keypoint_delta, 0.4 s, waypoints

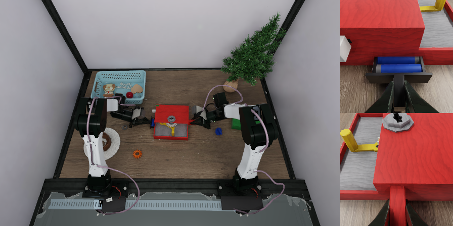R 100 906 499, -83 56 5, 6 1 100, 14. L -146 929 515, 87 48 -6, -6 0 -100, 10. Camera 952, -2 85 52, 100 2 0

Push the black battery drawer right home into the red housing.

R508508497508510520508511491 L475505497491518511489518502
